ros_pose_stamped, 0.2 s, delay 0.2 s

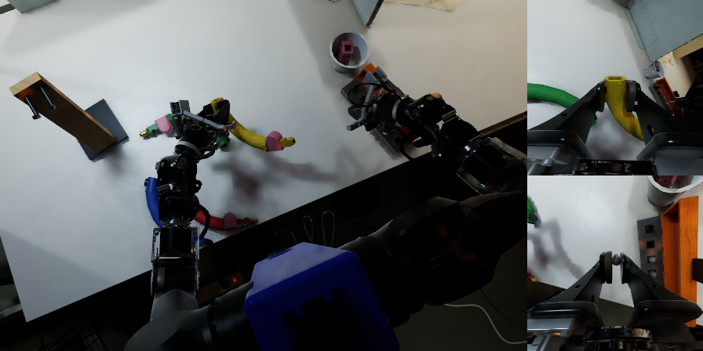R 265 -301 107, 49 25 -84, 12 -97 -22, 12. L 393 -9 128, 62 -65 -45, -37 -74 56, 30. Camera 93 12 919, 14 -6 -99, -41 -91 0
right_pose: {position: {x: 0.2649, y: -0.3006, z: 0.1071}, orientation: {x: -0.958, y: -0.029, z: -0.257, w: 0.123}}
right_gripper: {position: 0.0118}
left_pose: {position: {x: 0.3928, y: -0.0094, z: 0.1285}, orientation: {x: 0.848, y: -0.056, z: 0.387, w: 0.357}}
left_gripper: {position: 0.0299}

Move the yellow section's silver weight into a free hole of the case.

right_pose: {position: {x: 0.3004, y: -0.3611, z: 0.0749}, orientation: {x: -0.982, y: -0.017, z: -0.189, w: 0.003}}
right_gripper: {position: 0.0000}
left_pose: {position: {x: 0.3929, y: -0.0093, z: 0.1284}, orientation: {x: 0.848, y: -0.056, z: 0.388, w: 0.357}}
left_gripper: {position: 0.0000}
